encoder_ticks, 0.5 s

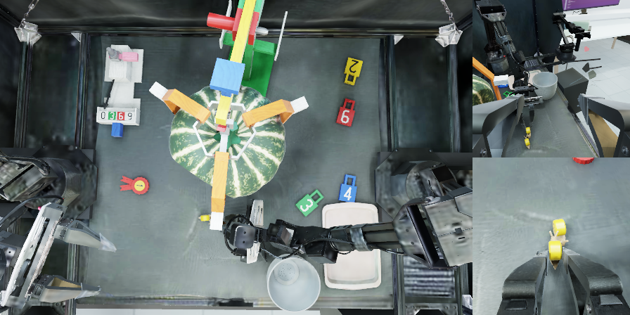R joints 21 25 31 48 -32 -29, -102 35 31, 10 84 -53, 99 -11 0, 13. L joints -50 -54 48 -126 -38 124, -135 213 343, -33 -90 -27, -94 35 -1, 62. Camera 0 -2 853, 9 0 -100, 1 -100 0
2283,2331,2404,2597,1689,1719,13,1476,1437,2592,616,1613,3461,62

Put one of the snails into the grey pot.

2298,2292,2406,2657,1710,1659,0,1478,1445,2589,616,1618,3460,61
